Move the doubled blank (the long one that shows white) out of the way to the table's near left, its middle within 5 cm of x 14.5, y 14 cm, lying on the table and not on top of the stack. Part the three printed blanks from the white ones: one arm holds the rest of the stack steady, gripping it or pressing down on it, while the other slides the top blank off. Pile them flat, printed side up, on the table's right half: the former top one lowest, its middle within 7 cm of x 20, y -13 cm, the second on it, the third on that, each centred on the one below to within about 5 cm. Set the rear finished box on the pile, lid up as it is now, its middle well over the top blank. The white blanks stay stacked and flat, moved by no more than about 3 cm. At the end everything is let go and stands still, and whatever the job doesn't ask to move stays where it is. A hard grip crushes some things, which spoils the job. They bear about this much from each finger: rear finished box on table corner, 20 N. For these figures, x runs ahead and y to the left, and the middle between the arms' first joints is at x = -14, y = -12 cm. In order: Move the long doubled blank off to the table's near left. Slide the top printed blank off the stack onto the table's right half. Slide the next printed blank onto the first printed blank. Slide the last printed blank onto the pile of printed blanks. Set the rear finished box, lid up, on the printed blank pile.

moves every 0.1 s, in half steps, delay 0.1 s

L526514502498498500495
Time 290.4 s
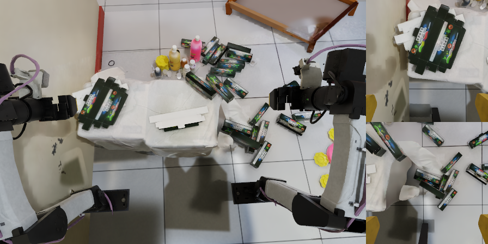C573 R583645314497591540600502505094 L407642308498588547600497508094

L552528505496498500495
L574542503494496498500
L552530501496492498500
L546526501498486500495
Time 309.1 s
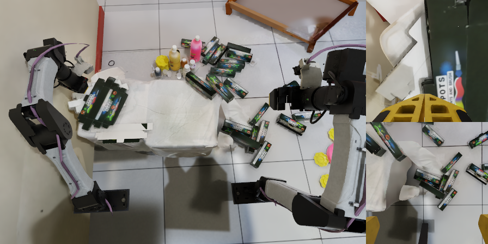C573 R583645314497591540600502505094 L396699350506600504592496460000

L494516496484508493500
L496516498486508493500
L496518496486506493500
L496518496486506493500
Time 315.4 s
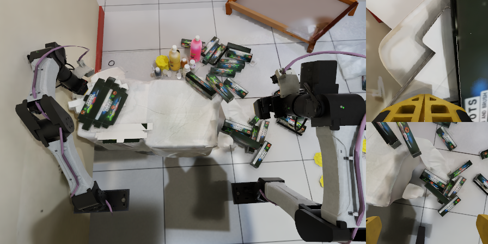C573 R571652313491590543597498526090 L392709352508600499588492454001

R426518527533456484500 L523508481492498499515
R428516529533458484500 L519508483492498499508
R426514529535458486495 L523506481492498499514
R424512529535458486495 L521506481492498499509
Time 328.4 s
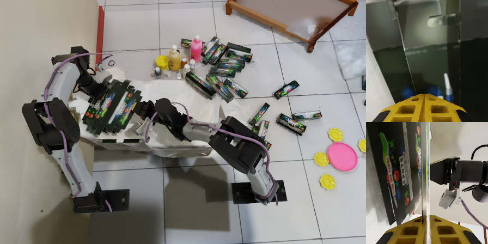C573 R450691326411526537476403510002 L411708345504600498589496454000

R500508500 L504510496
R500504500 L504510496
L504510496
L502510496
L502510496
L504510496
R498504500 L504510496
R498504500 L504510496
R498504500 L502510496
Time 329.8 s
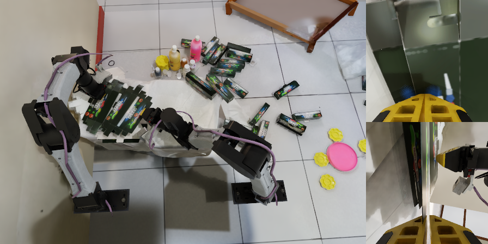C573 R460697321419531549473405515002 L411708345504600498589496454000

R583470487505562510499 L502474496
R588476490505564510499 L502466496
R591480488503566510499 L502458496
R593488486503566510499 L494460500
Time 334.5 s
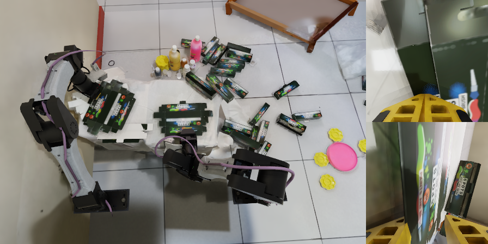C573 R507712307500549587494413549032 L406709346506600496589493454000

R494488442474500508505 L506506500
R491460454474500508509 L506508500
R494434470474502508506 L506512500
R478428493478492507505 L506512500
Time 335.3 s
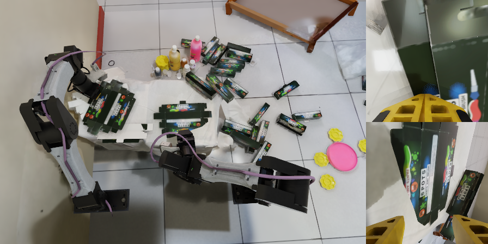C573 R503703300493563577488422562045 L406709346505600497589494454000

R392478539495440508500 L506512496
R384480539497436508500 L506512498
R380480540497434510500 L506512500
R382478540499434510500 L506512498
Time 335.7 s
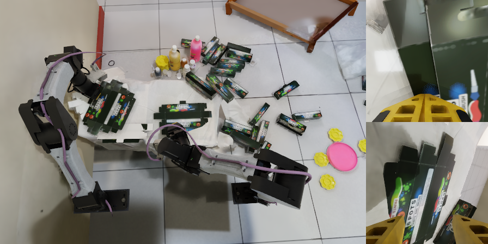C573 R492704306476566571471425560045 L406709346505600498589495455000

R382474538499432512500 L506512496
R382472536499432512500 L506512496
R384472535499432512500 L506510496
R386472533501432512500 L506510496
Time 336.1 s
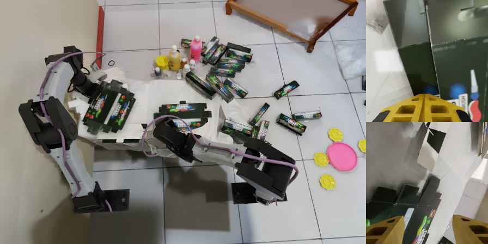C573 R478705313458568560455427552045 L406709346505600498589495455000

R392472531501432510500 L506512496
R396474529499432510500 L506512496
R399476526499432508500 L506512496
R431482512496448506500 L506512496
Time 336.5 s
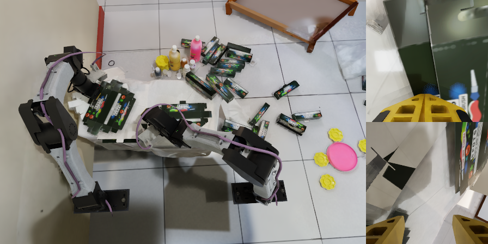C573 R463703320442567546445425537045 L406709346505600498589495455000

R442490504496450504505 L506512496
R450496499494450502505 L506512496
R452496503494456502500 L506512496
R462498504494470502500 L506512496
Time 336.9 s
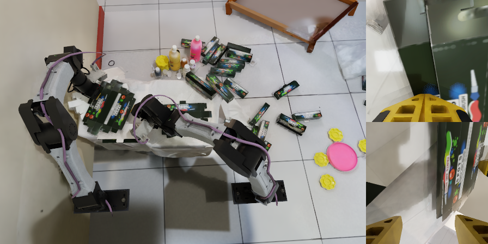C573 R454703323433566533438425525050 L406709346505600498589495455000

R470502500494480502500 L506512496
R476502496494486504500 L506512496
R478504497494488504500 L506510496
R480502497494490504500 L506512496
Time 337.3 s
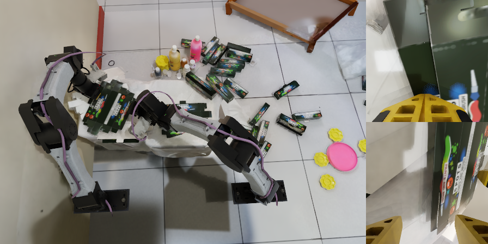C573 R451705325431567528436426521050 L406709346505600498589495455000

R476498500496492506500 L506512496
R476496500496492506500 L506510496
R476496502496492506500 L506512496
R474496502497492508500 L506512496
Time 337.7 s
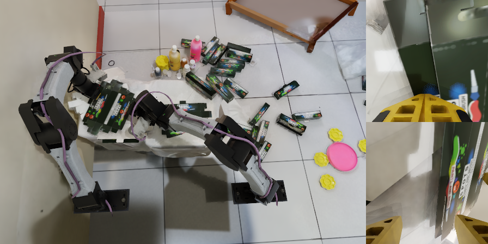C573 R449708326432568528435427521050 L406709346505600498589495455000

R476494500497492508500 L506512496
R480492497497492508500 L506512496
R482486495497492508500 L506512496
R482480497497492508500 L506512496
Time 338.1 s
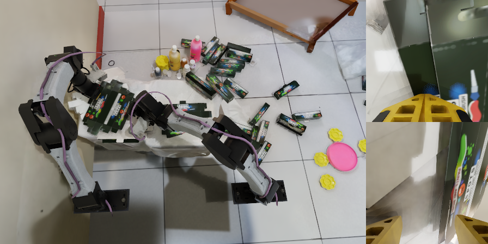C573 R449710326432568527435427521050 L406709346505600498589495455000

R482478495497492508500 L506510496
R482480495497492508500 L506512496
R488486495496494506500 L506512496
R494496494496496504500 L506512496
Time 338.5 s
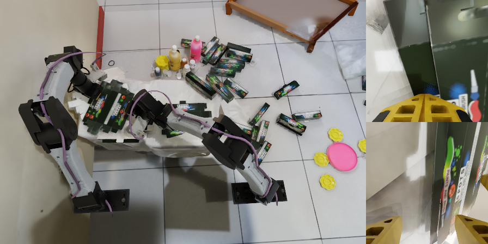C573 R447708326430566526437425520050 L406709346505600498589495455000

R498502496 L506512496
L506512496
L506512496
L506512496
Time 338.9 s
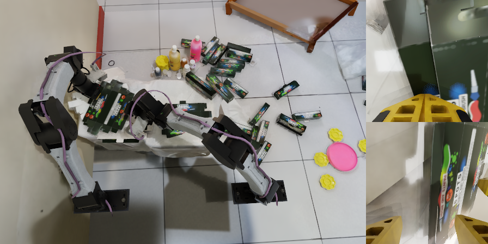C573 R446708325429566524437425520050 L406709346505600498589495455000

R500498504 L506512496
L506512496
L506512496
L506512496
R482500507 L504512498
R463500510 L500512500
R449502513 L500510500
R446506507 L500510500
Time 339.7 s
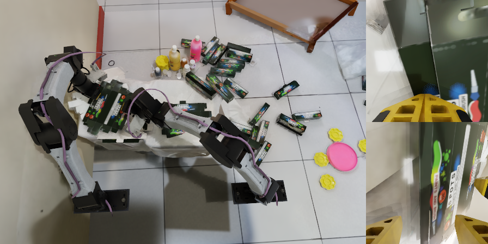C573 R442707328427564524439423520050 L406709346505600498589495455000

R468512496498500494500 L500510502
R489514491497500492500 L500510502
R505502492498502494500 L500510502
R506486496500502498500 L500510502
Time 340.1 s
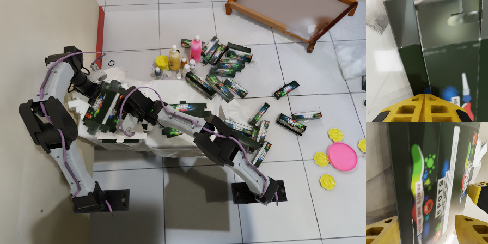C573 R436707328426564524439423519050 L406709346505600498589495455000

R506472496502502502500 L500510502
R504460496502502504500 L500510502
R506458496507502516488 L500510502
R508456496510502527488 L500510502
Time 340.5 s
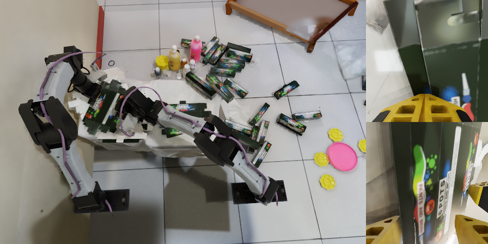C573 R436707328427564524440423520047 L406709346505600498589495455000

R506450496514502535480 L500510502
R496432502517500545486 L500512502
R492424504519500549480 L500510502
R492418504519500553487 L500510502
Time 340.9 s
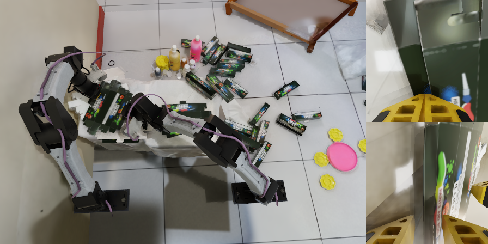C573 R438710326421555526448417518022 L406709346505600498589495455000

R495418508519500553481 L500510502
R497416508519500553487 L500510502
R501416508516500539494 L500510502
R504422508512502527495 L500512502
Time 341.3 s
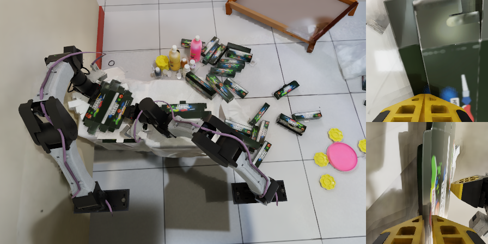C573 R437706326411536528466407512005 L406709346505600498589495455000

R516428503509502517500 L500512502
R526432500507504512500 L500510502
R534436498504504508500 L500512502
R528450500504502504498 L500512502
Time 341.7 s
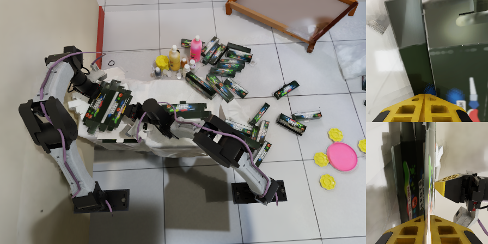C573 R438701325409528529473404509002 L406709347505600499589495455000

R526458502 L500510502
R524458500 L500510502
R528456498 L500510500
R528454498504502504499 L502510500
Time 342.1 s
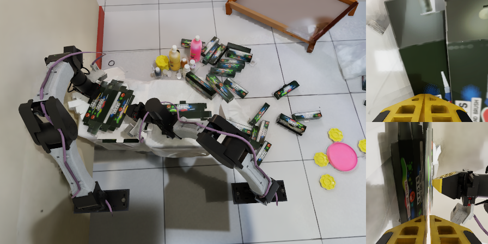C573 R441699325409529529473404510002 L406709347505600498589495455000

R526452498504502504499 L502510498
R524452500506502506499 L502510498
R518452501506502506499 L502510498
R514454503506502506499 L502510498
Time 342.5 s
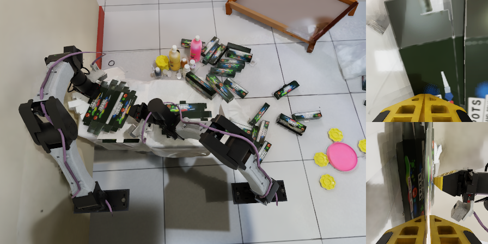C573 R444699324409530529472405511002 L406709347505600498589495455000

R510454503506502506499 L502510498
R510454503506502506499 L502510498
R510454503506502506499 L502510498
R510454503506502506499 L502510498
R508456505506502506499 L502510498
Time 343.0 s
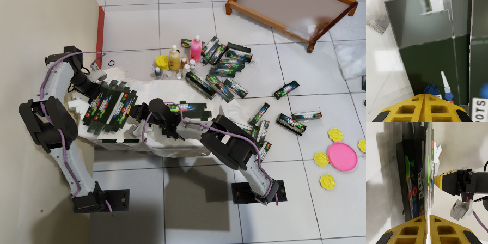C573 R444698324409529529473404511002 L406709347505600498589495455000

R504470506504500504499 L502510498
R502492504 L502510498
R502508500 L502510500
R500510498 L502510498
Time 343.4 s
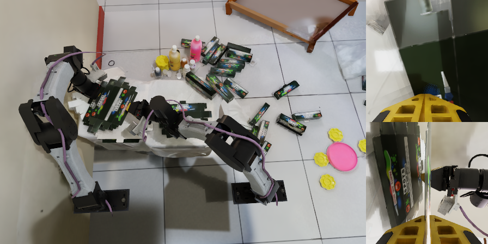C573 R445692325408526530476403508002 L406709347505600498589495455000

R500510496 L502510498
R500510496 L502510498
R500510498 L502510498
R500510498 L502510498
R500508498 L502510498
R500508498 L502510498
R500508498 L502510500
R523510491500516500499 L502510500
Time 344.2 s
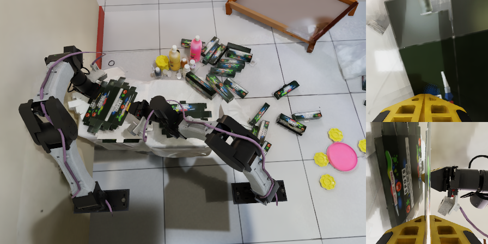C573 R445692325408526530475403508002 L406709347505600498589495455000

R549510481498532500499 L502510498
R569502478500548502499 L502500498
R565464478505556510499 L502492498
R569462484507560510499 L502482500
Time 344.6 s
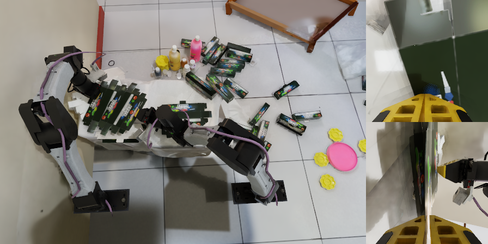C573 R454698320414531539472405513002 L406709347505600498589495455000

R574466491507564510499 L500474500
R580468497505566510499 L500464500
R584470499505568510499 L500456500
R588476496505570510499 L492454503
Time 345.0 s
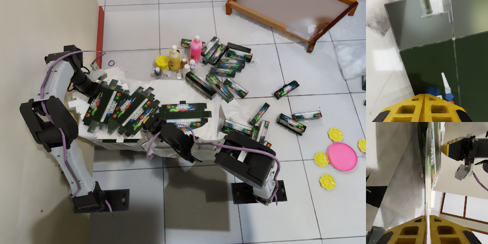C573 R464698314426531560474405518002 L406708347505600498589494455000

R590480494505570512499 L484456503
R590486492507570512499 L480466501
R594492492507570510499 L480474497
R598498492507572510499 L476478494
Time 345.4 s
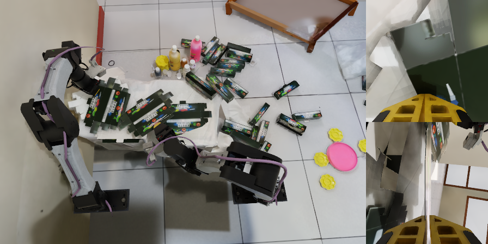C573 R475698310445530578480405523002 L405706350505600499589495455000

R604506489504572508499 L472478496
R599506486504568508499 L472476498
R589502484505562510499 L476474498
R575496487507554510499 L480472495
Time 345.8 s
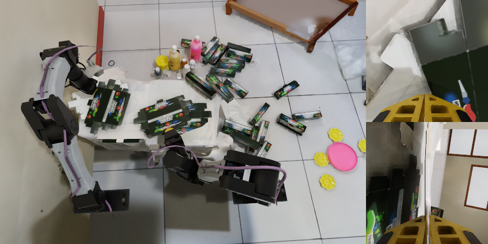C573 R488702306469530590486405527002 L402707351505600498589494455000

R567496490507546510499 L486470493
R558496490506540508499 L489470491
R550494491506534508499 L491470491
R539492489508530507499 L493470488
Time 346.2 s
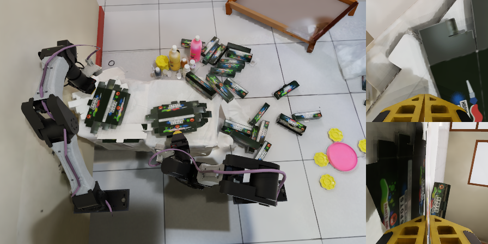C573 R496705304486530594491405529002 L401707352505600498589494455000

R530488492508526507499 L491470491
R520490495508520505499 L491470491
R514494499508514503499 L494472492
R510500499508510503499 L496478494
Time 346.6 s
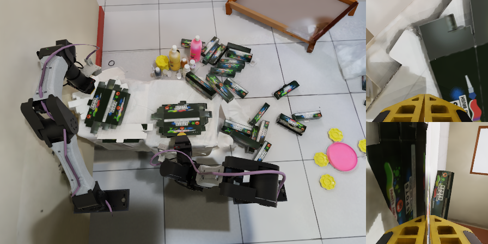C573 R500706303493529595496404529002 L400706351506600497589494455000

R506504500508508501499 L498482496
R506504500508508501499 L500482500
R506502500508508501499 L498484502
R506500498506508500499 L498484504
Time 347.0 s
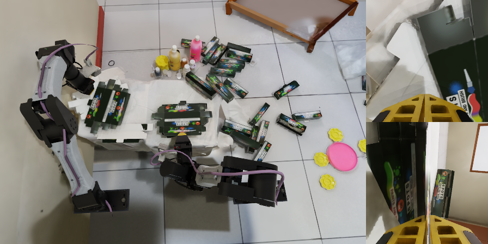C573 R500706303494529596497404529002 L400706350506600496589493454000

R506500498506508500499 L498484504
R506500498506506500499 L498486504
R506498498506506498499 L498492502
R504498498506506498499
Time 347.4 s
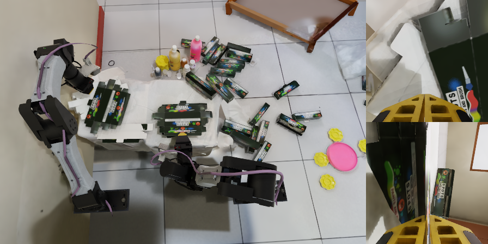C573 R501707303495528596498404528002 L400704350506600497589494454000

R502498500504504500499
hold
R500496502
hold
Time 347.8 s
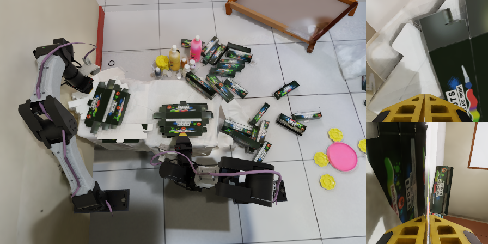C573 R501707303497526596497404526002 L400704350506600498589494454000

hold
hold
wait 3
R498502502490500501514 L501512490
R498508506478500499509 L501520480
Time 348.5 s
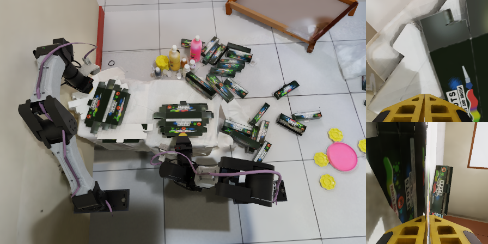C573 R501707303497526596497404526003 L400704350505600498589494454000

R497512508468500500515 L501520482
R499514508462498500507 L500514496
R504516508458498499515 L499512508
R506520504456496497511 L500512504
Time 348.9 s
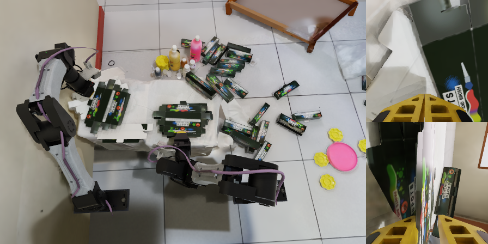C573 R500708305498537593498407537021 L400707348506600497589493455000

R507520482460496497511 L500514500
R507514459464496498505 L500512500
R508506443470498498507 L500512500
R508498435472498500505 L500512500
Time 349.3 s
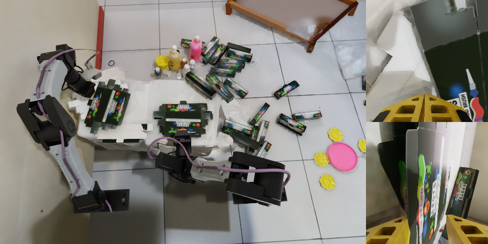C573 R501710303499551586497414550034 L400709348505600498589494455000

R505468450474498500509 L500514498
R508442465472500500507 L500514498
R491438491476490500505 L502514498
R476450504480478497500 L502514498
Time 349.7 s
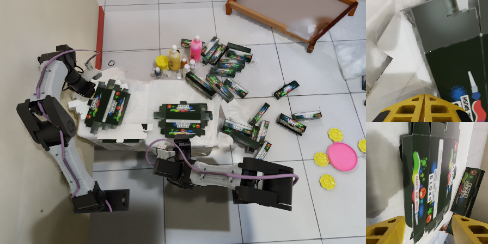C573 R499704297497558581497419558044 L400709348505600498589495455000

R461482516485462491500 L500512498
R446500529489450489500 L500514498
R422500537492442495500 L502512498
R408500538494436498500 L502512498
